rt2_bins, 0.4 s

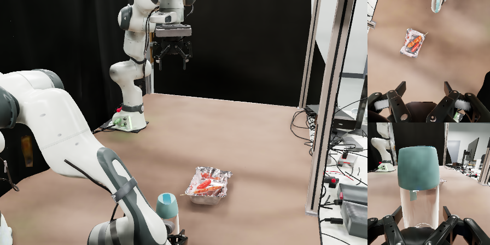R 545 -347 80, 2 96 -26, 100 -3 0, 88. L 415 60 477, 0 0 -100, -90 -43 0, 88. Camera 831 -1093 759, -28 88 -38, 95 31 0

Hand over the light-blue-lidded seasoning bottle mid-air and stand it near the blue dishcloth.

0 127 112 139 128 128 128 1 128 128 128 128 128 128 0
